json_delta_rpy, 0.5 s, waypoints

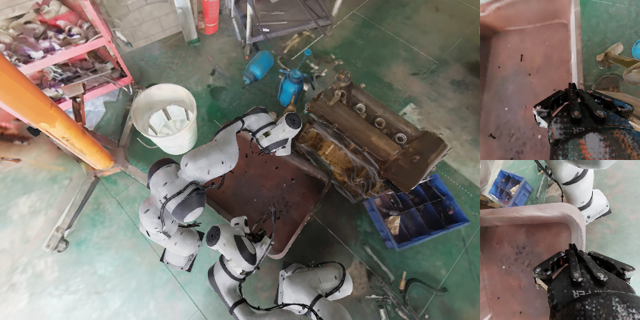R 83 -81 260, 14 -55 -83, -90 27 -33, 5. L 527 24 271, 10 19 -98, 94 -35 3, 5. Camera -4 0 1355, 36 12 -93, 31 -95 0

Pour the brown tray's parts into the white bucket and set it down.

{"right": {"position": {"x": 32.4, "y": -34.5, "z": 74.4}, "rotation": {"roll": -11.6, "pitch": -2.8, "yaw": 11.8}, "grip": 0.00}, "left": {"position": {"x": 0.0, "y": 51.2, "z": 73.7}, "rotation": {"roll": -12.1, "pitch": -2.5, "yaw": 11.1}, "grip": 0.00}}
